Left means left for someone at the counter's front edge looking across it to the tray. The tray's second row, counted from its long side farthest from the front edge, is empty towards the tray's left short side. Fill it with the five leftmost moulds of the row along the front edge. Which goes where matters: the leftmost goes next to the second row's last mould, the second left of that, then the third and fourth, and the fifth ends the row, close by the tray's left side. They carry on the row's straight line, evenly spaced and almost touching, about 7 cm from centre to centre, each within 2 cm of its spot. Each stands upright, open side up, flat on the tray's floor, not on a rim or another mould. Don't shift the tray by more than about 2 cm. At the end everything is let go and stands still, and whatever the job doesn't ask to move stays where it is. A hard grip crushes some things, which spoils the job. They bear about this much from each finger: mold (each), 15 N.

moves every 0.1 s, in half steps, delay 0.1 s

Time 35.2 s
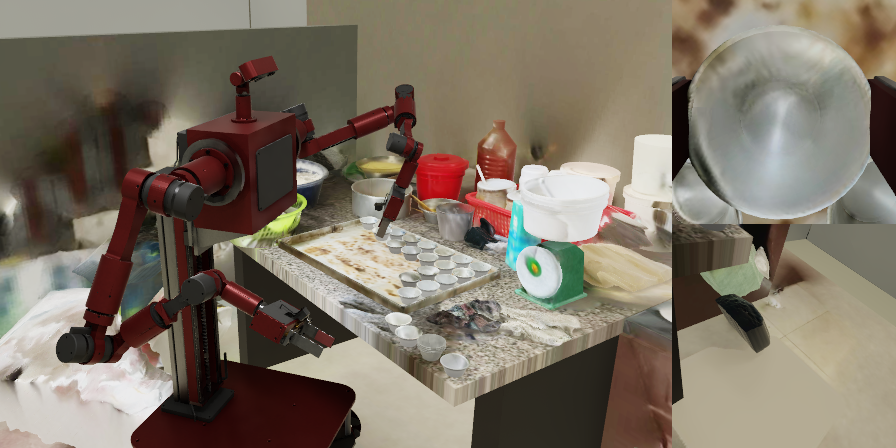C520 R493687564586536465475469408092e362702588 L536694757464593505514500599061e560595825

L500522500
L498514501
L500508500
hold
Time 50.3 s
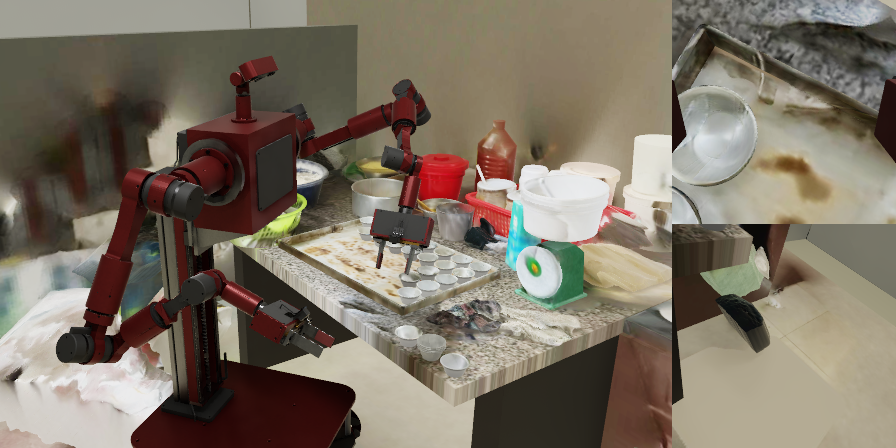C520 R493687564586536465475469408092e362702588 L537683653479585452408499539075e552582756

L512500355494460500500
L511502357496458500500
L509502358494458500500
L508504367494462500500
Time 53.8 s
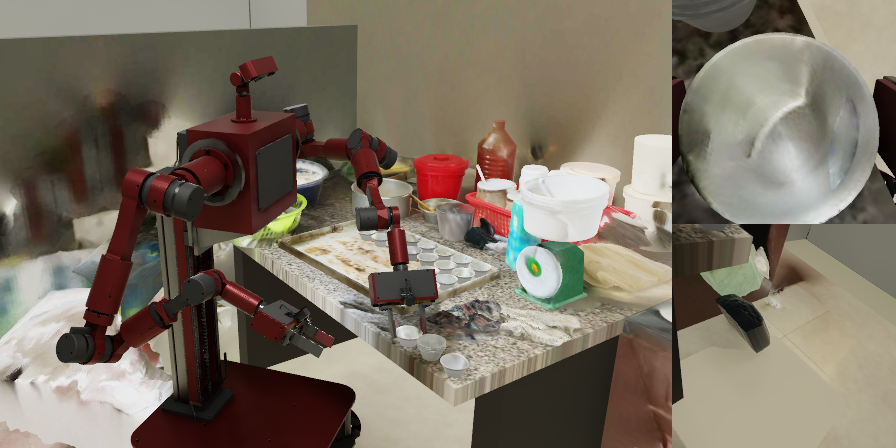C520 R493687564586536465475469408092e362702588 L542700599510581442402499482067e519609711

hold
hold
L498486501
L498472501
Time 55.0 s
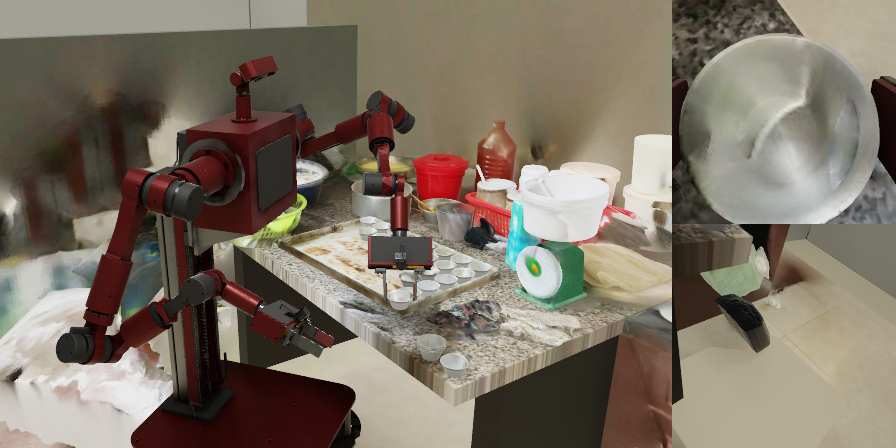C520 R493687564586536465475469408092e362702588 L538685621496581442400500506065e535585731

L485496638501538502500
L487494637499536503500
L483498639499536503500
L486496635498536501500
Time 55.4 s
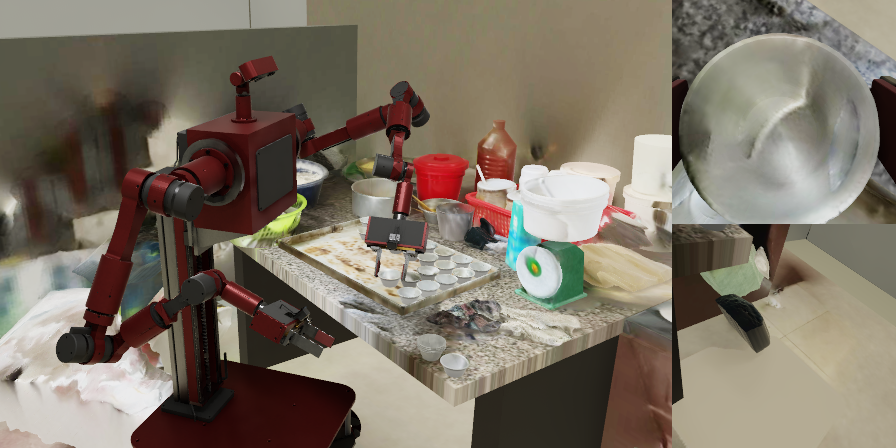C520 R493687564586536465475469408092e362702588 L533684651479581445407500536065e553583757

L487498637500536500500
L480500637501536502500
L481500639501536502500
L483500639501538502500
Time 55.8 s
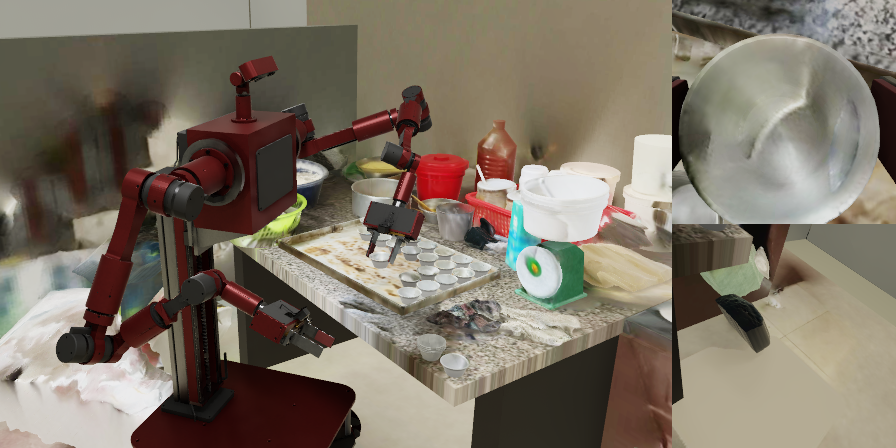C520 R493687564586536465475469408092e362702588 L529683681464581454421500562065e563591785

L483498639501538502500
L483500639500536500500
L482500637500536500500
L480500637501536502500
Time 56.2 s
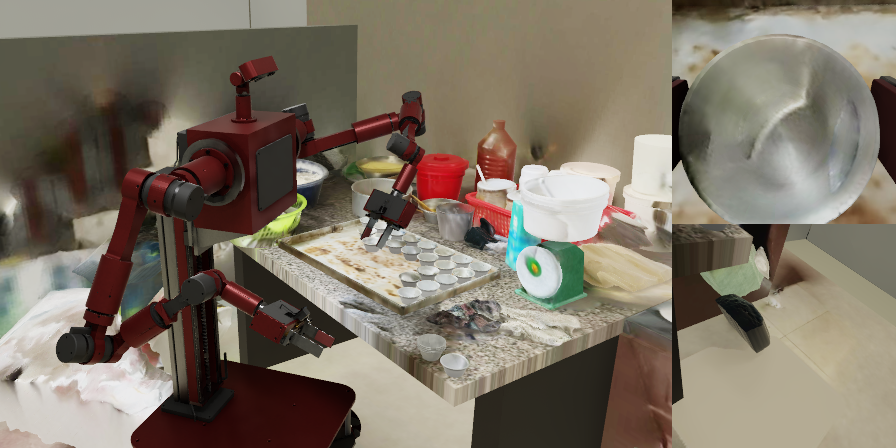C520 R493687564586536465475469408092e362702588 L525683711452581467444501583065e564598809

L480500637501536502500
L481500639500538500500
L481500639500538500500
L480500637500536500500
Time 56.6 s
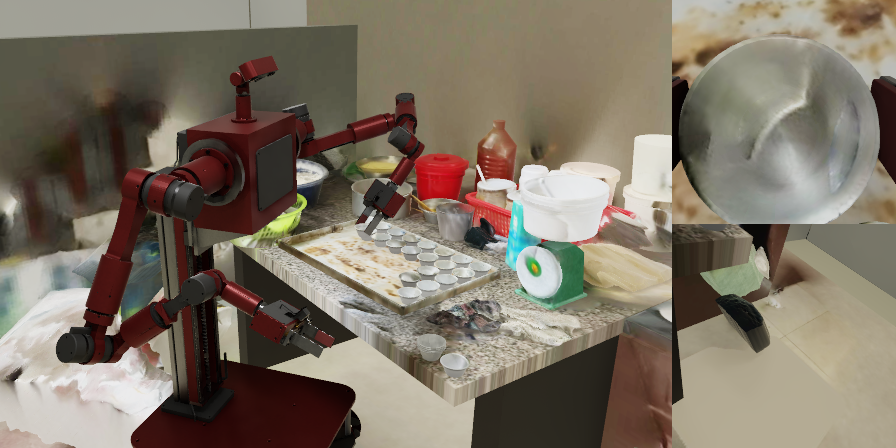C520 R493687564586536465475469408092e362702588 L520683741444581482471501596065e559602828

L480500637502536499500
L480498637502538499500
L483502628501536502500
L486506618501532502500
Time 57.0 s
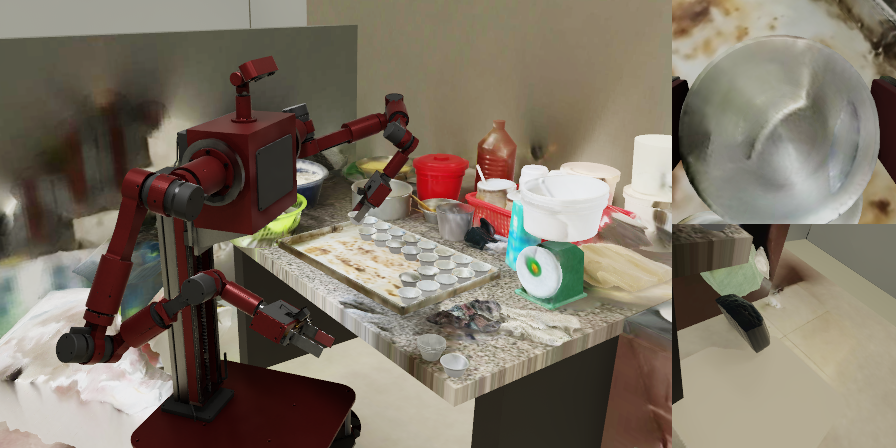C520 R493687564586536465475469408092e362702588 L515683771441581500500501600065e552606845

L489514581500520500500
L493520543500510500500
L496516518e494502507
L500512504
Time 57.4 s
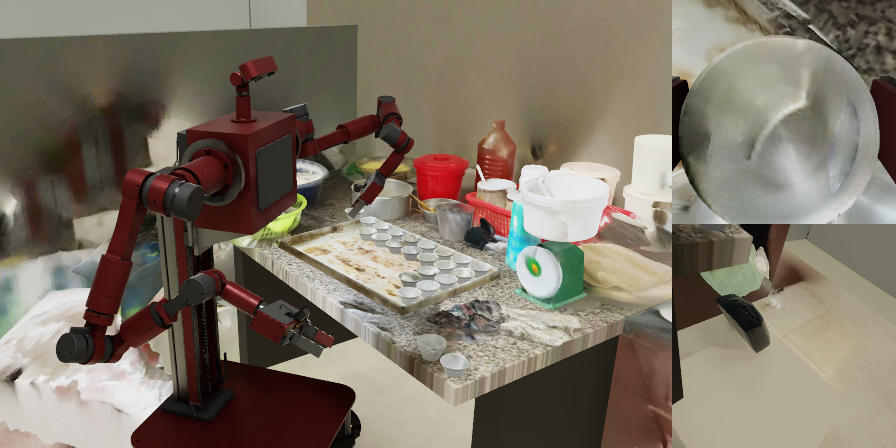C520 R493687564586536465475469408092e362702588 L513686786441580508514500599065e546609854

L501508502
hold
hold
hold
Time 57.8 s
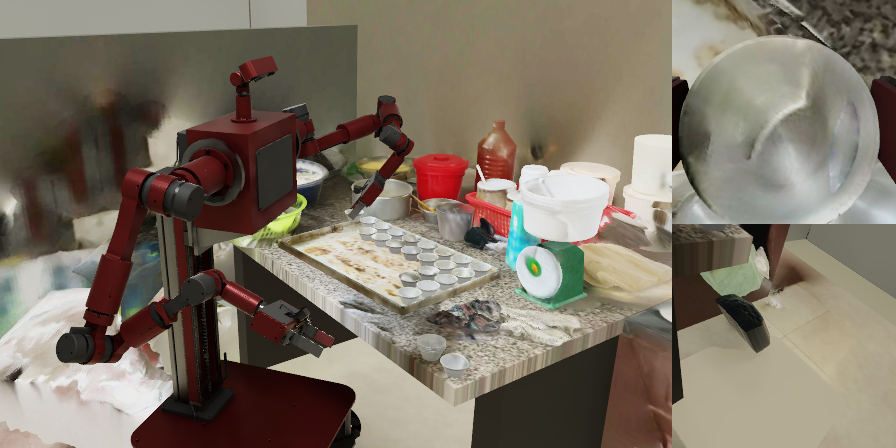C520 R493687564586536465475469408092e362702588 L514687786441581509515500599065e546609854

L500508500
L500518500
L500528500
L500536500
L500534500
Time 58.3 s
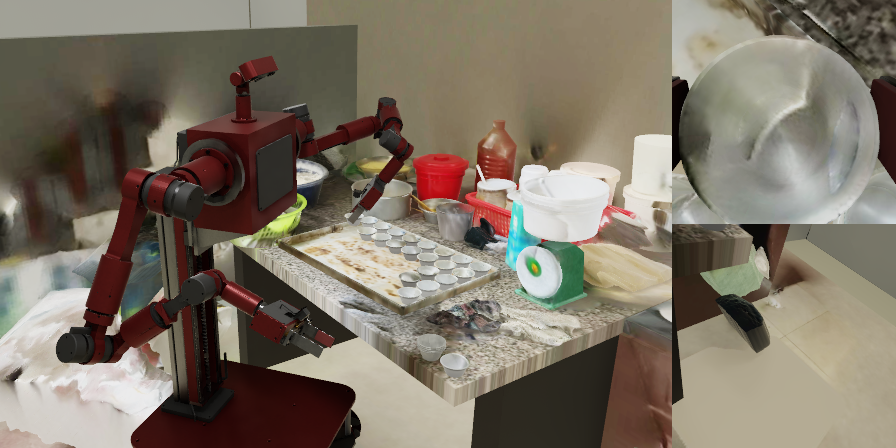C520 R493687564586536465475469408092e362702588 L513692787441581508515500599065e546611854

L500532500
L500522500
L498514501
L500506500
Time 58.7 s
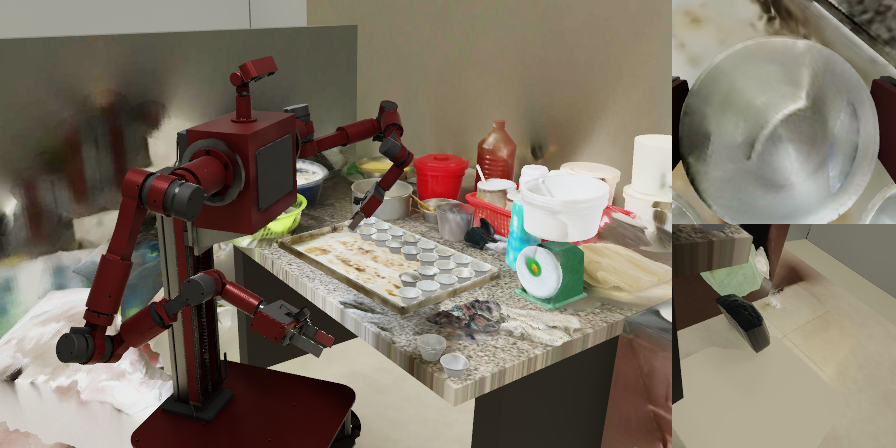C520 R493687564586536465475469408092e362702588 L513698786441580508515500599065e547613853

hold
hold
hold
L500500500500500500510
L500500500500500500510
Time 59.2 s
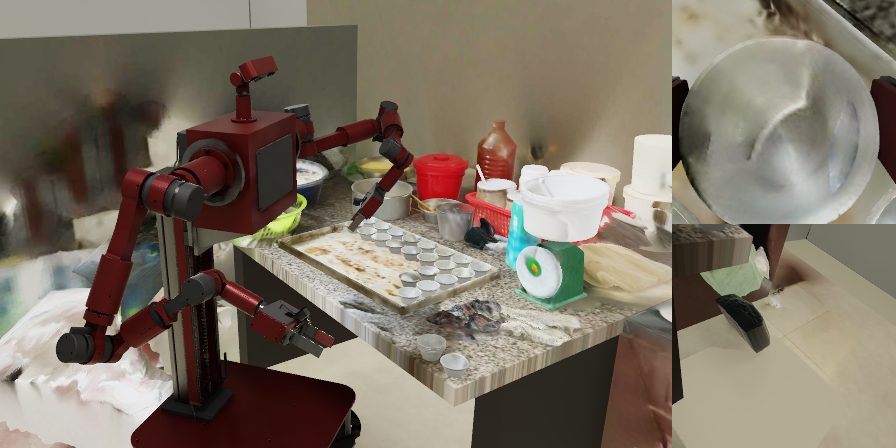C520 R493687564586536465475469408092e362702588 L514698786441580508515500599069e547614853

hold
hold
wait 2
L500490500
L500480500
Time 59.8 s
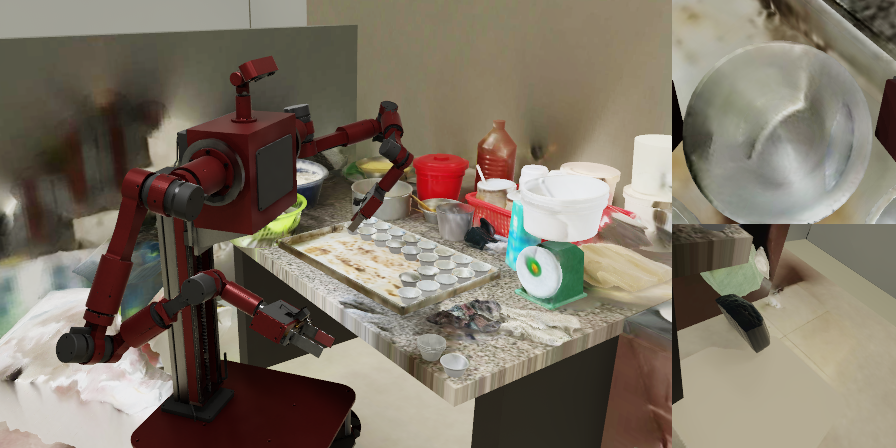C520 R493687564586536465475469408092e362702588 L513698786441580508515500599075e547613853

L500460500
L500442500
L508430488
L516424479
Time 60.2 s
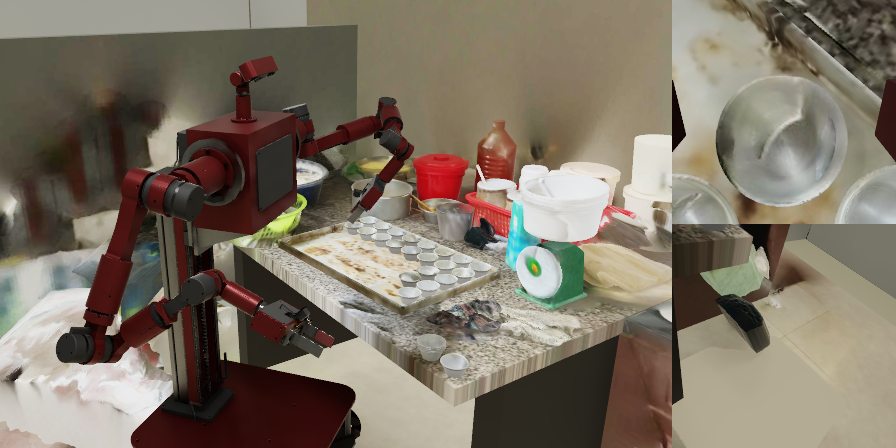C520 R493687564586536465475469408092e362702588 L514689786441580508515501599075e547609853

L522428473
L526434467
L520454473
L513472483
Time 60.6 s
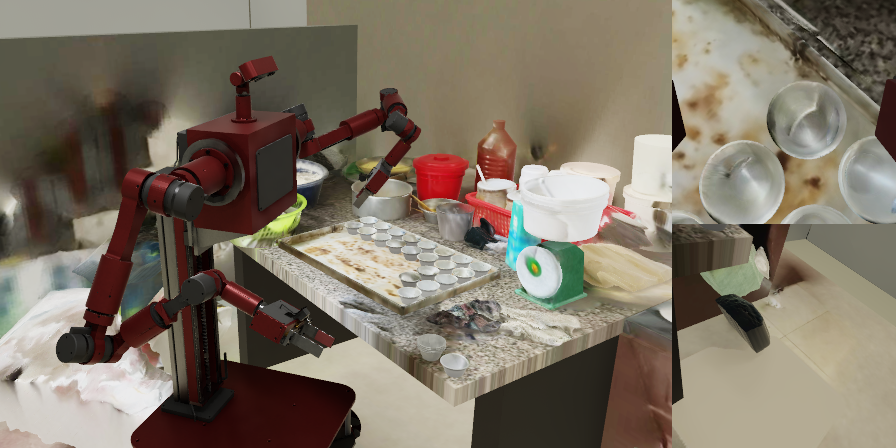C520 R493687564586536465475469408092e362702588 L518674780441580508515501599075e548601849

L507486491
L501496497e500488496
hold
hold
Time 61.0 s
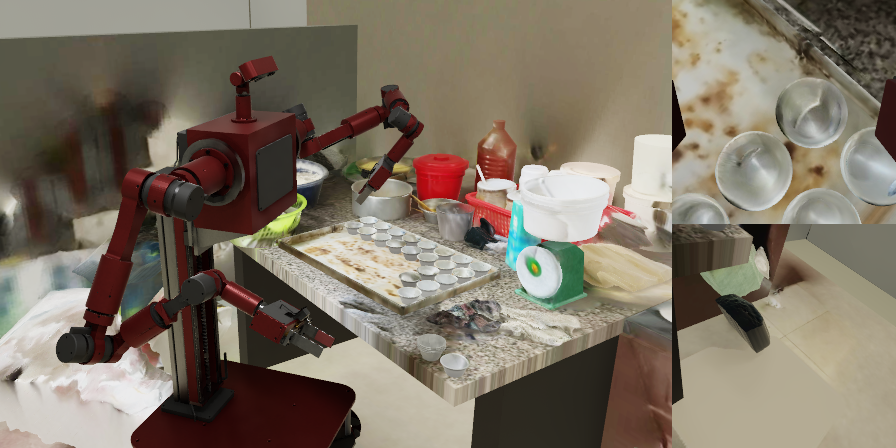C520 R493687564586536465475469408092e362702588 L520671779441580509515500599075e549598847

hold
hold
hold
hold
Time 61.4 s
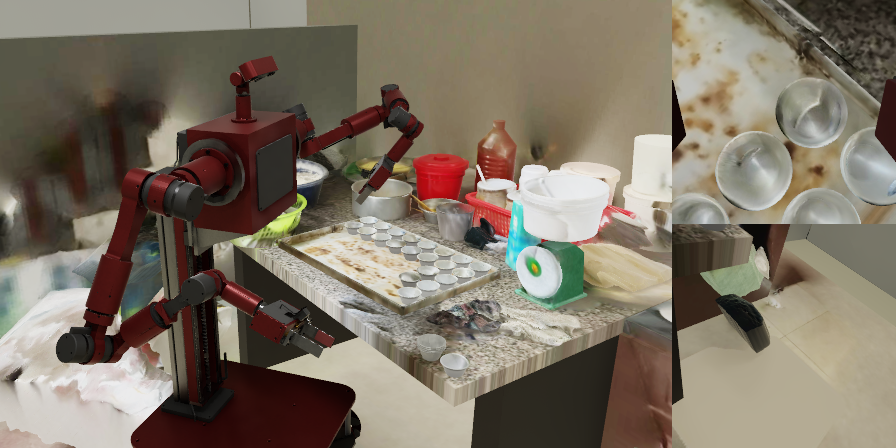C520 R493687564586536465475469408092e362702588 L520671779441580509515500599075e549597847

hold
hold
hold
hold
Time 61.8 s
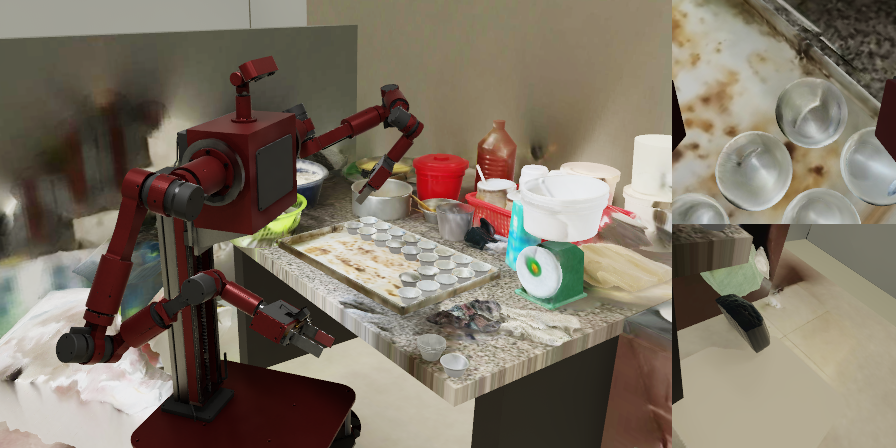C520 R493687564586536465475469408092e362702588 L520671779441580509515500599075e549597847

hold
hold
hold
hold
